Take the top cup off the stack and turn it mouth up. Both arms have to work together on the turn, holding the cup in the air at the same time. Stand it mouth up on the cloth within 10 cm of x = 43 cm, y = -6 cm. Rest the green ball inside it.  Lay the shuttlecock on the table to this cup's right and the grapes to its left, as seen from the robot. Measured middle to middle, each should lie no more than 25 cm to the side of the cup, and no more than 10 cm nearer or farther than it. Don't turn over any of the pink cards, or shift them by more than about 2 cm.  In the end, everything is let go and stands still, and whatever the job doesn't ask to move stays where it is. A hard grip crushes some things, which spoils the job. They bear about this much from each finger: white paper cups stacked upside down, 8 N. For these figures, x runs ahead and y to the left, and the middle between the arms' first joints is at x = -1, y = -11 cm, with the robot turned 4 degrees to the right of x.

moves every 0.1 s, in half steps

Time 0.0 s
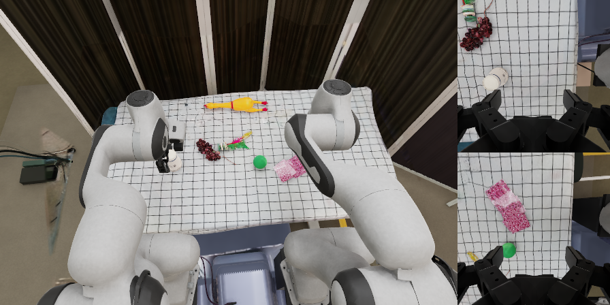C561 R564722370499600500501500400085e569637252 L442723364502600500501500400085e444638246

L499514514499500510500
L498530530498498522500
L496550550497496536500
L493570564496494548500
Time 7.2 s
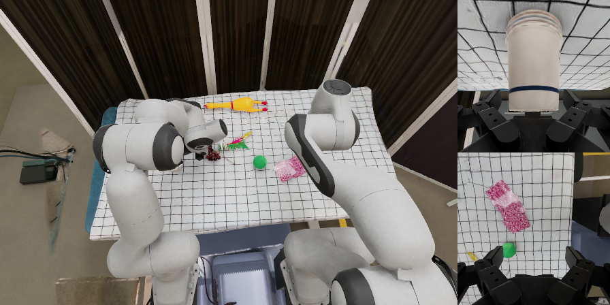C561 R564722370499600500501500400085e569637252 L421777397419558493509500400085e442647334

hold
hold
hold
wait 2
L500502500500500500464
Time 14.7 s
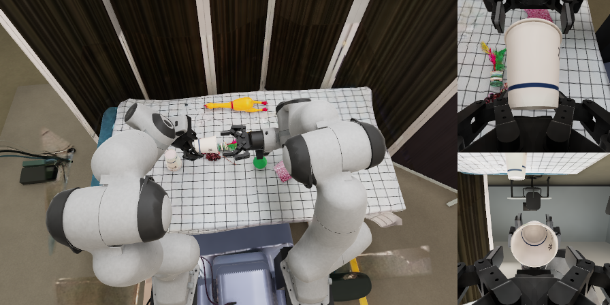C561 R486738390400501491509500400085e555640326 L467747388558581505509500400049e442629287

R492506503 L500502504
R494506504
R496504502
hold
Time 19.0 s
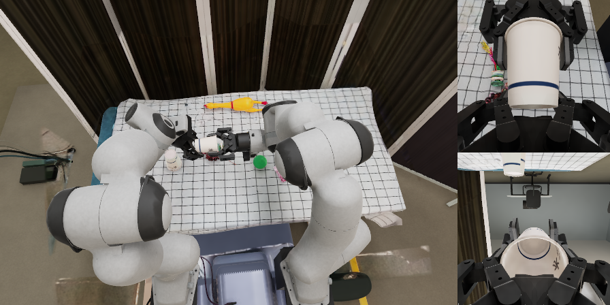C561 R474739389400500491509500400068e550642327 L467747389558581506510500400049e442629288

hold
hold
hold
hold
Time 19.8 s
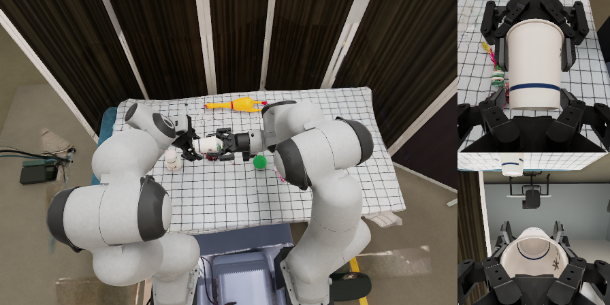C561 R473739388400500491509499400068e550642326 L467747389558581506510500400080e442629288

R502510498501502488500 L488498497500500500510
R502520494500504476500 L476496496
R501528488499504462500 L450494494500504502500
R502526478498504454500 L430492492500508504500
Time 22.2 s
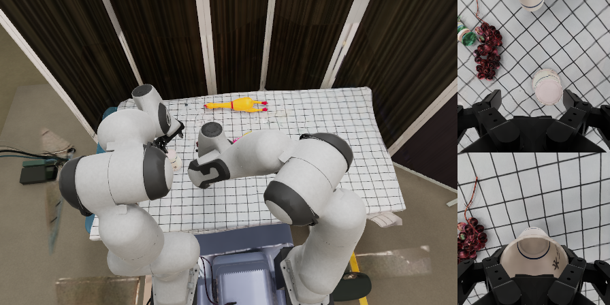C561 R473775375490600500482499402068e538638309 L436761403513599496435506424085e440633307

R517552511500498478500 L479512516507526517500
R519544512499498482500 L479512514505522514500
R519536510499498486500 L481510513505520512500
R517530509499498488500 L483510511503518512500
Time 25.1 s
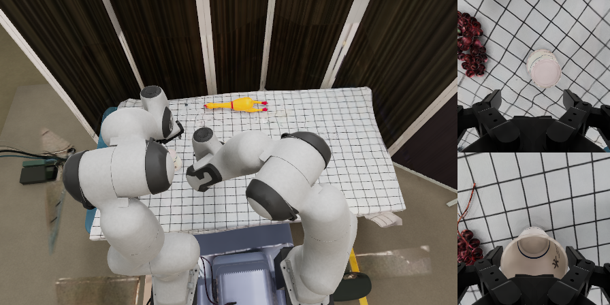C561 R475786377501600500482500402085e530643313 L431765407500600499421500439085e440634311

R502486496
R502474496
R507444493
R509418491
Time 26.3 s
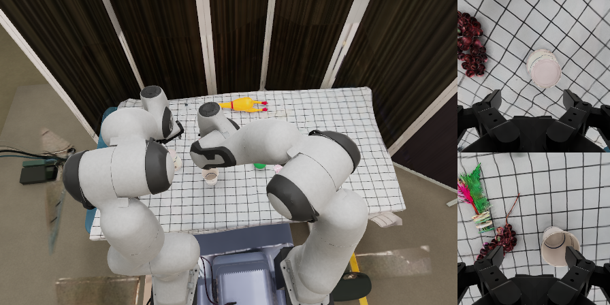C561 R482765390500600502494502400085e541637311 L431765407500600499421500439085e440634311

R516528582498482498500
R510538579496482500473
R508544579496482502473
R508546581496480502475
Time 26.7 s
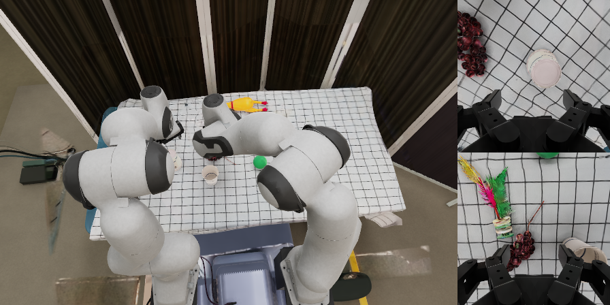C561 R486768402502600502503502400062e537641317 L431765407500600499421500439085e440634311

R504542571496484504491
R499544562496486504500
R494542552496488504500
R492540544496488504500
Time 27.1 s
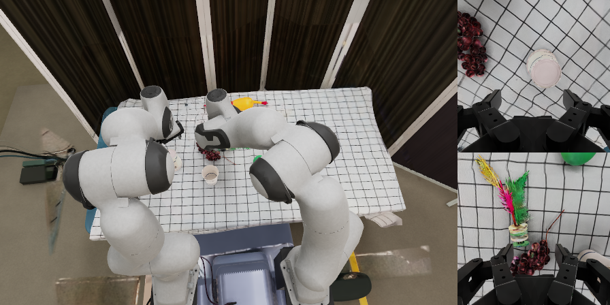C561 R488773411503600502510502400058e534646323 L431765407500600499421500439085e440634311

R491536537496490506500
R491532531496492506500
R490526527496494506500
R488520519496496506500
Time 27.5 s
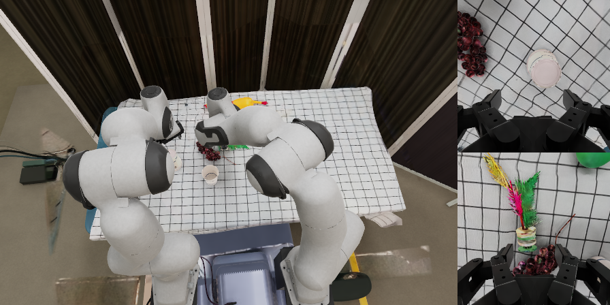C561 R489776415503600502513502401058e533649327 L431765407500600499421500439085e440634311

R489520517496494506500
R491520515496494506500
R493522515496494506500
R495524518496494506500
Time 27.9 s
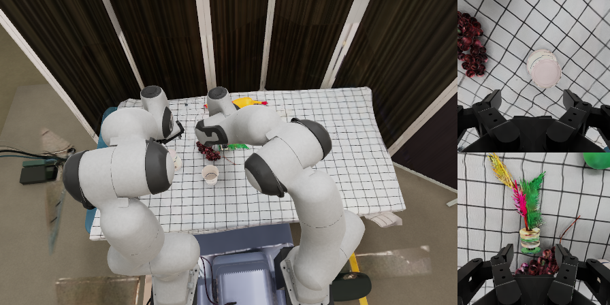C561 R489778417503600502515501401058e532650328 L431765407500600499421500439085e440634311

R493522513496494506500
R491518511496496506500
R489514507496498506500
R488512505496498506500
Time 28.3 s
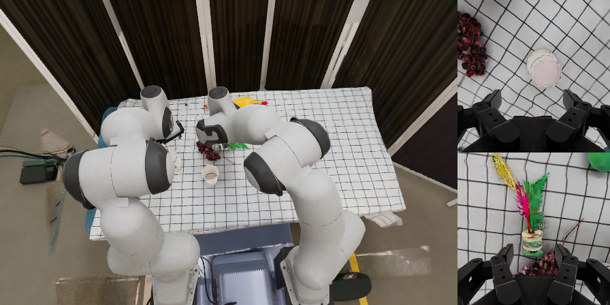C561 R490779418503600502516501401058e532651329 L431765407500600499421500439085e440634311

R488510503496498506500
R488512503496498506500
R492510503498498506500
R496508504
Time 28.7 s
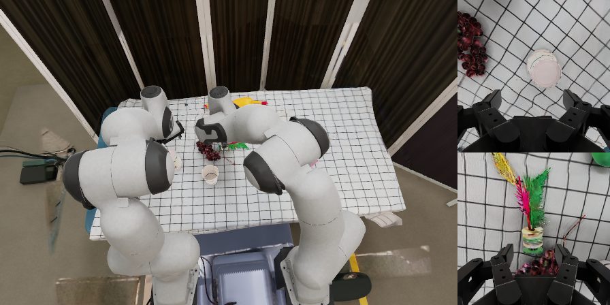C561 R488780418501600500517500401058e532652330 L431765407500600499421500439085e440634311

R500504504
R500500502
hold
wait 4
R500512500
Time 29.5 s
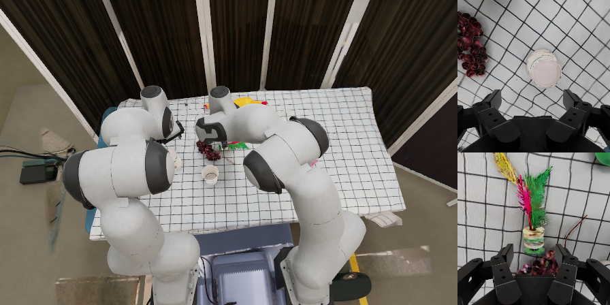C561 R488780418500600500517500401058e531652331 L431765407500600499421500439085e440634311

R500526500
R500548500500498500500
R502568500
R502572500
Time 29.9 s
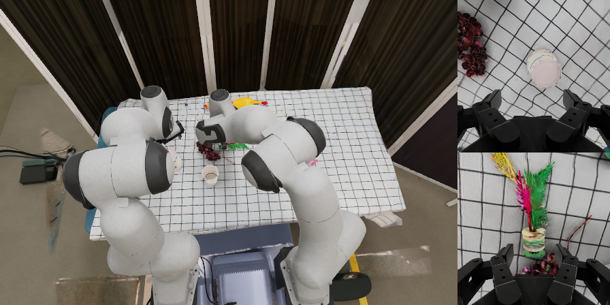C561 R488786418500600500518500402058e530654332 L431765407500600499421500439085e440634311

R502568502
R502550504
R500532506
R498516506
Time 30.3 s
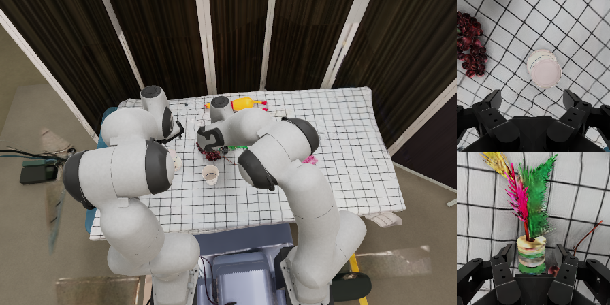C561 R488793418500600500518500402058e528658335 L431765407500600499421500439085e440634311

R498506506
R498502506
R498502506
R498502504500498500460
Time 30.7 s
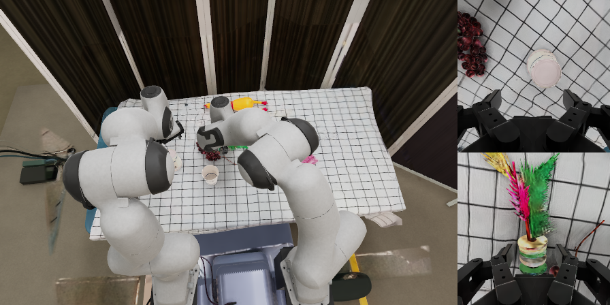C561 R488794418500600500518500402057e528658335 L431765407500600499421500439085e440634311

R498502504500498500460
R500504502500498500460
R500504502500500500465
R502504498500500498474
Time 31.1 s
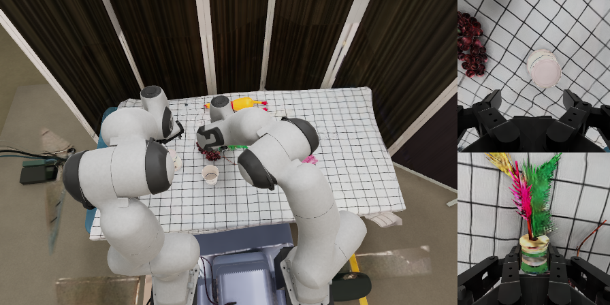C561 R488793419500600500519500402031e528658336 L431765407500600499421500439085e440634311

R502504498500500498474
R502482498500502498474
R502460498
R502414498500506498490
R502368496500510498490
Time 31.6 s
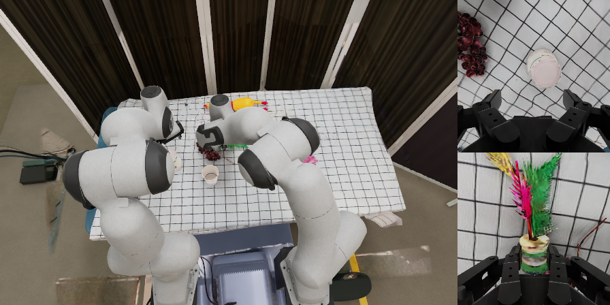C561 R487790419499600500518500402031e529657335 L431765407500600499421500439085e440634311

R512336479500518498490
R521324460500526496490
R524368456500520496490
R536418427500524494490
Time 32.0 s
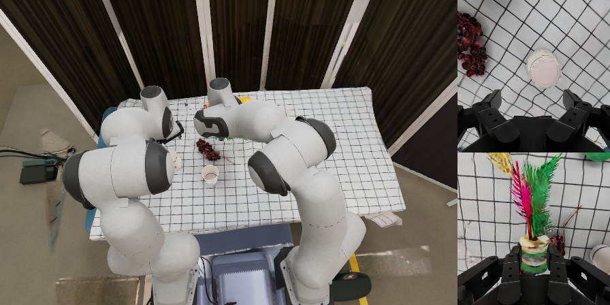C561 R486769419497600501510501400031e535648327 L431765407500600499421500439085e440634311

R546464403498530494490
R553488386499536492490
R546492405500528494490
R546486405502528496490
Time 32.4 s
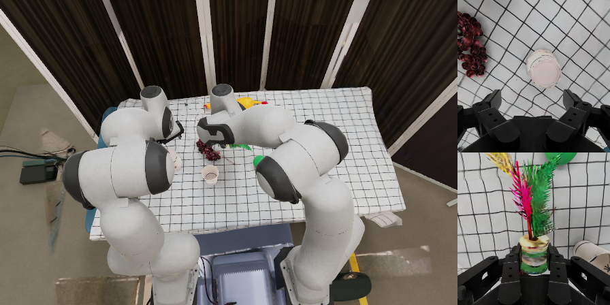C561 R490768408499600499496498400031e539642321 L431765407500600499421500439085e440634311

R546480403504532496490
R551478394504536496490
R543478409504528498490
R542478405502528498490
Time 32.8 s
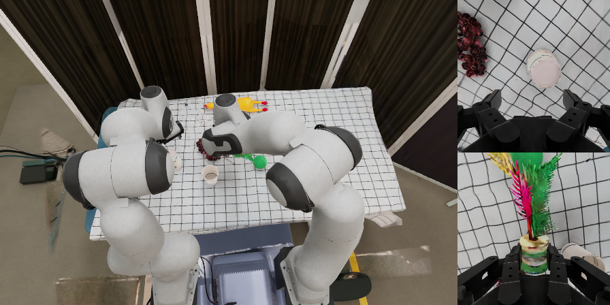C561 R494768397500600499481499402031e543638315 L431765407500600499421500439085e440634311

R544480401502530498490
R547482393504536498490
R539484411504528498490
R537506413504526500490
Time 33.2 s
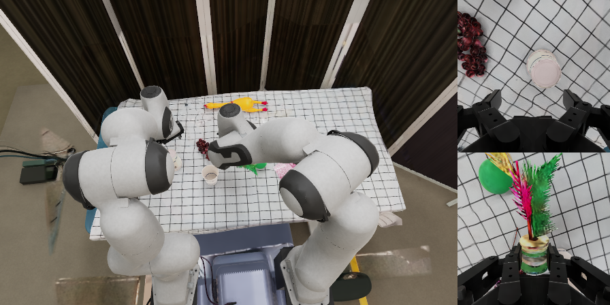C561 R498768386500600499467499406031e549634309 L431765407500600499421500439085e440634311

R537526419504528500490
R534538426504528500490
R527558442502522498490
R517566457502516498490
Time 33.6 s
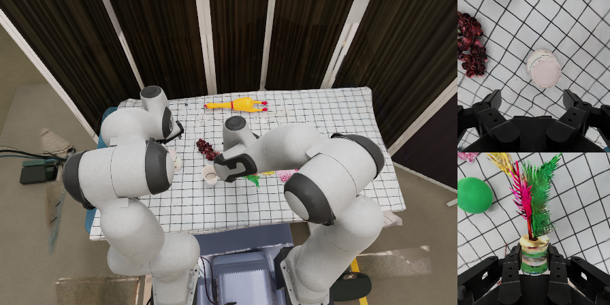C561 R502774378500600500457500410031e550634308 L431765407500600499421500439085e440634311

R510562473502512498490
R503564482500512500490
R499560486500510500490
R499554488500508500490
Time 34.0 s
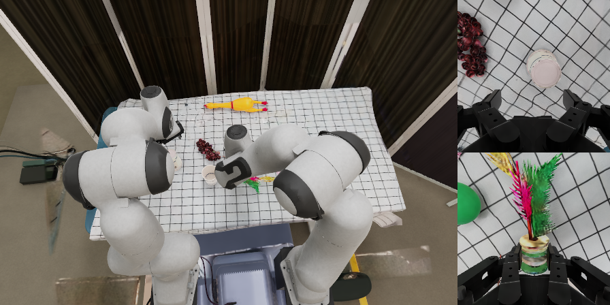C561 R503784377500600500453500412031e545636311 L431765407500600499421500439085e440634311

R499540488
R501532492
R500524494
R500518496
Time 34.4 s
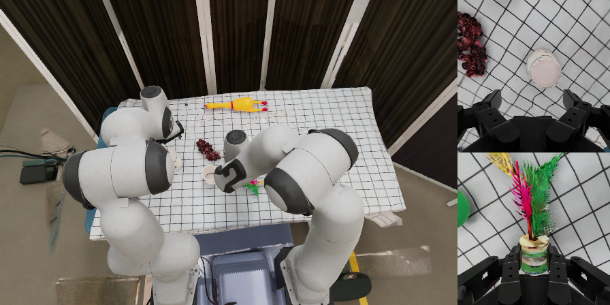C561 R503789376501600500452500412031e541639314 L431765407500600499421500439085e440634311

R500518498
R498514498
R498516498
R498516498
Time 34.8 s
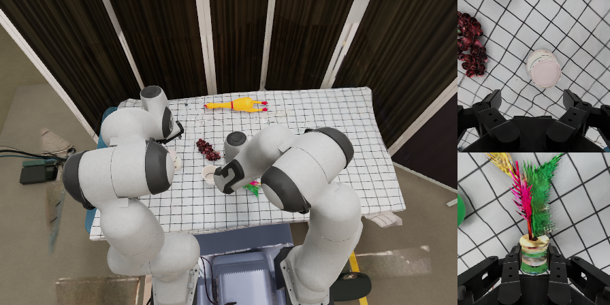C561 R503791376501600500452500412031e539640315 L431765407500600499421500439085e440634311

R498512498
R498508498
hold
hold
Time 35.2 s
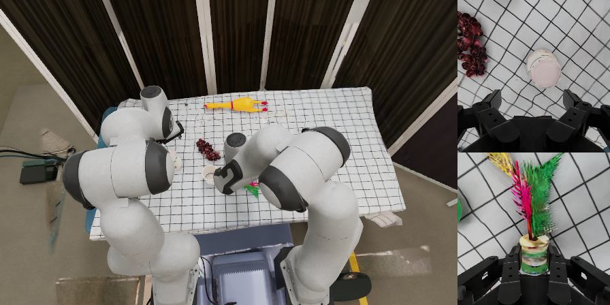C561 R503793376501600500452500412031e538640316 L431765407500600499421500439085e440634311

hold
hold
hold
hold
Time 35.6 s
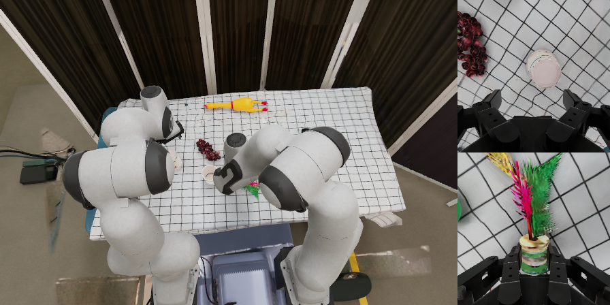C561 R502793376500600500452500412031e538641316 L431765407500600499421500439085e440634311

R502498498500502500525
R502498498500502500525
R502498498500502500525
R502498498500502500517
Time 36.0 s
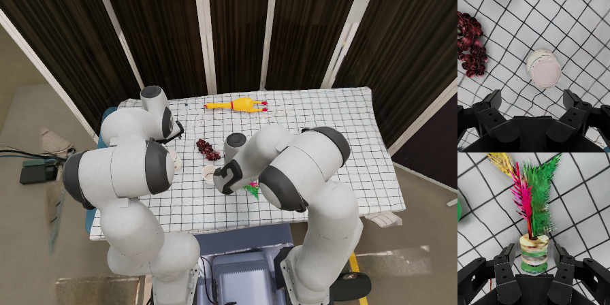C561 R502793376500600500451500413054e538640316 L431765407500600499421500439085e440634311

R502482498
R502468498
R502438498 L516502503
R502410496 L532504505
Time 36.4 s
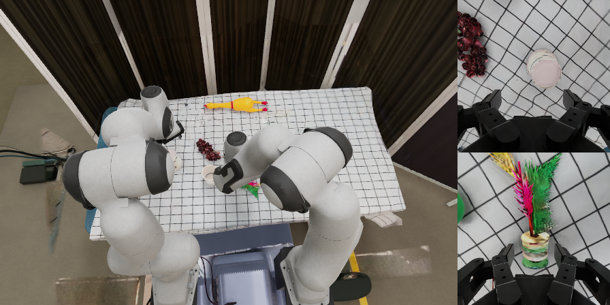C561 R502790376500600500451500413056e540639315 L432765407500600499421500439085e440634311

R504408494 L538506505
R510420495500502498529 L559510509500496500500
R518438495500502498529 L575516510
R528456496498502496527 L591520513
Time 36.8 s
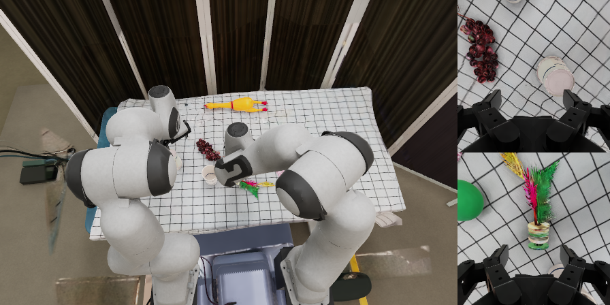C561 R502779379498600501451500413077e547635310 L440765407501600500421500438085e442634311

R529474492498502496514 L571520512
R540468501 L573524514
R551458512 L573528518498496500500
R563446521 L585530521
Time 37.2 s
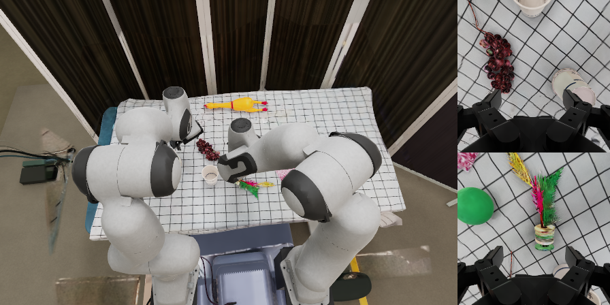C561 R506776381499600500450500413085e550634309 L451766407501600500422501437085e444635312

R555450516 L568526522
R560458523 L570536526
R566470527 L570548528498498502500
R574480534498496496500 L576558530498496502500
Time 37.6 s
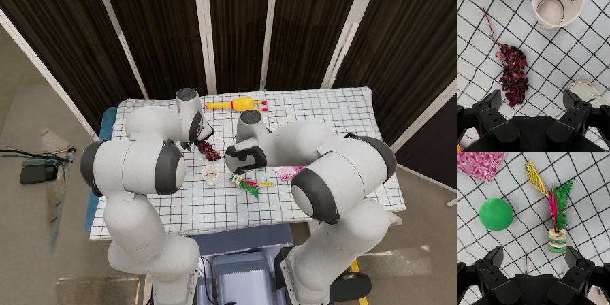C561 R514771386498600501449500414085e555633307 L462770408501600500423501437085e446636316

R560486527498496494500 L560552527
R556498527498496494500 L546548526
R548506526498496496500 L528542524
R546514526498496496500 L518536524
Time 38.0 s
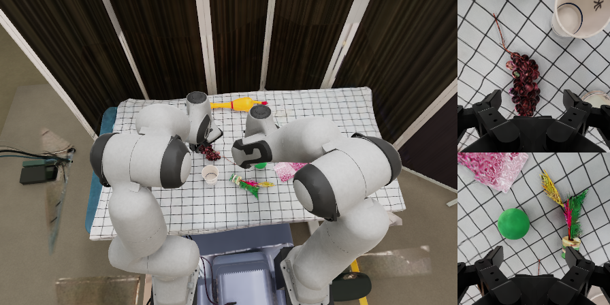C561 R521771390498600501450500413085e556633308 L468775409501600500423500436085e449639321

R544518526 L516532521
R536520525 L517528519
R526518522 L517524517
R518518520 L515520517
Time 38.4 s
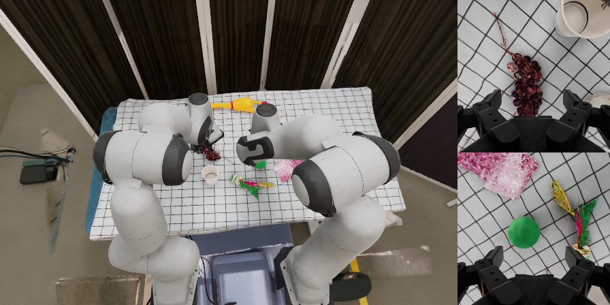C561 R527773392499600500451500413085e556633310 L470778409501600500423500436085e449640323

R517516519 L513516517
R515516519 L509514517
R517516519 L509514517
R518516520 L509514517
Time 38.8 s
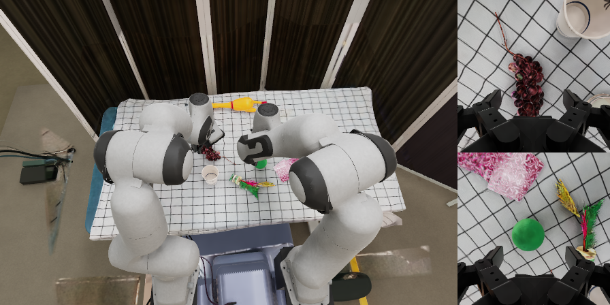C561 R528774394499600500451500413085e555634311 L470778410501600500423500436085e449640323

R517516517 L507514515
R513512513 L503512512
R507508511 L500506506
R505506508 L496502504
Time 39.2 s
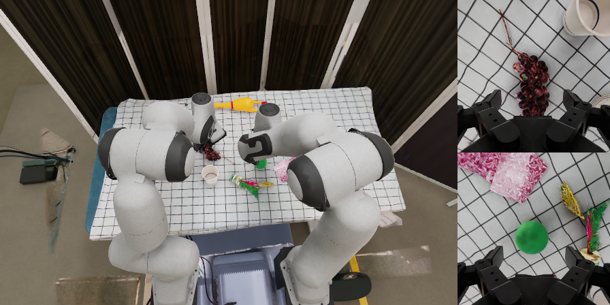C561 R530776395499600500451500413085e554634313 L471780412501600499423500436085e450642326

R503504508 L494496500
R504504506 L496494498
R504504506 L498494496
R502504504 L498494494
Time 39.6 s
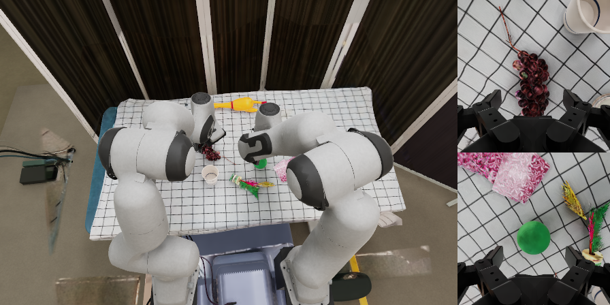C561 R530776395500600500451500413085e554635313 L471780412500600499423500436085e450642326

L498494494
L498494494
L498494494
R496498498 L498494494
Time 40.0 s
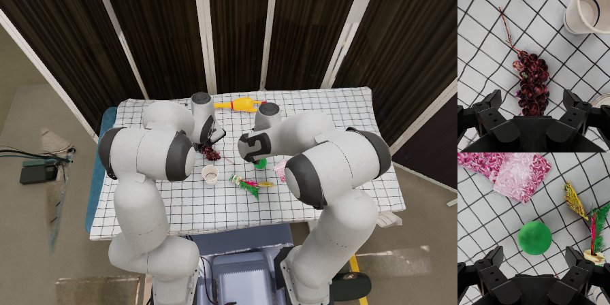C561 R530776396500600500451500413085e554635314 L471780412500600499423500436085e450642326

L498494496
L498496496
L498498496
L498500496
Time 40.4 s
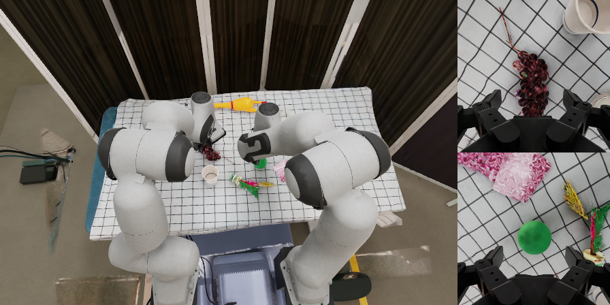C561 R530776396500600500451500413085e553635314 L471780412500600499423500436085e450642326

L498502496
L498502496
hold
hold
hold
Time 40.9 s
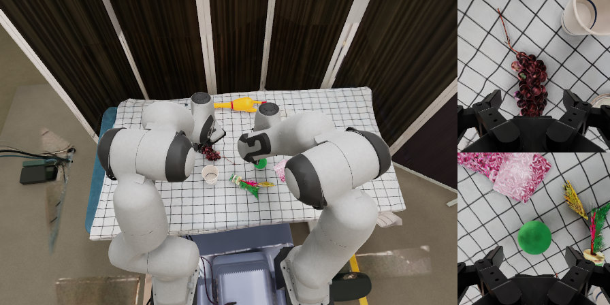C561 R530776396500600500451500413085e553635314 L471780411500600499423499436085e450641326

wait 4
R500514498 L502514500
R500528498 L502530500
R502552498 L504552502
R502572498 L504572504
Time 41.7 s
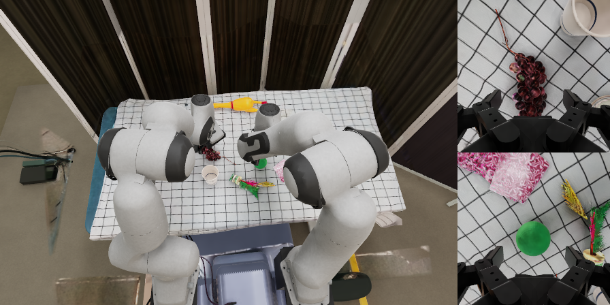C561 R530778395499600499450499414085e552636315 L471782410500600499423500436085e450642326

R502580502 L505578508
R504578502 L505580510
R506564504 L505566512
R505546508 L507550515
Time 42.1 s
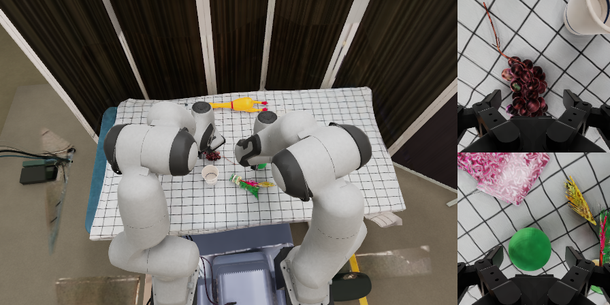C561 R530788394500600499450499413085e547639320 L470791409501600499423500436085e451645331

R505528512 L507532517
R503516514 L507520519
R501510514 L506514521
R501508512 L506514521
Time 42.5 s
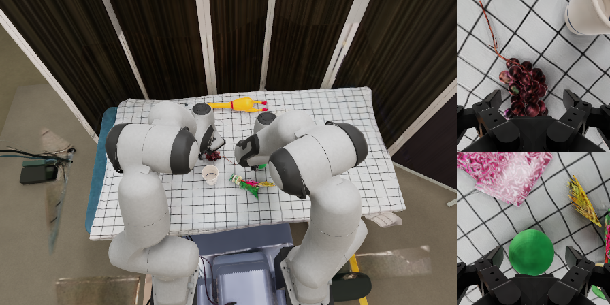C561 R530790394500600499450499413085e546640322 L470792409501600499423500436085e451646332

R501510510502498500460 L506514521502496500460
R502510506502498500460 L507514517502498500460
R502508504502498498460 L505514512500498500460
R500506502502498498476 L504510506500498500460
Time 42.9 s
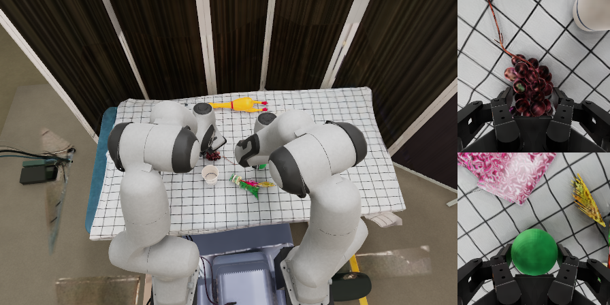C561 R530790395500600500451500413058e546641323 L471793411500600500424500436054e452647334

R500500500500500500484 L500500500500500500460
R500500500500500500484 L500500500500500500460
R500500500500500500484 L500500500500500500460
L500500500500500500460
